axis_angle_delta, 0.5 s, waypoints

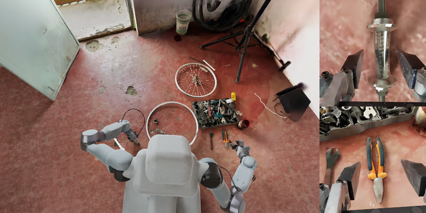R 292 -618 153, 68 0 -73, 0 -100 0, 58. L 274 288 22, -19 -20 -96, -74 67 0, 45. Camera -21 31 1557, 40 2 -92, 6 -100 0

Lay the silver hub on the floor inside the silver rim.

right position: 0.0 0.0 0.0; rotation: -0.74 -0.60 0.31 0.1
left position: 0.1 0.0 0.2; rotation: 0.37 -0.28 0.89 0.1; gripper: 0.0
